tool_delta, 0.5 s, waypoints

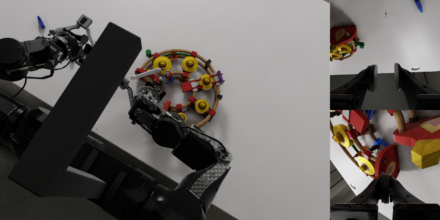R -38 1096 310, 4 78 62, -57 53 -63, 0. L -201 991 395, 34 82 47, -81 0 59, 32. Camera 1193, 0 98 21, 100 0 0

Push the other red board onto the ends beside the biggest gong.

R495531547495503506500 L500500500500500500501
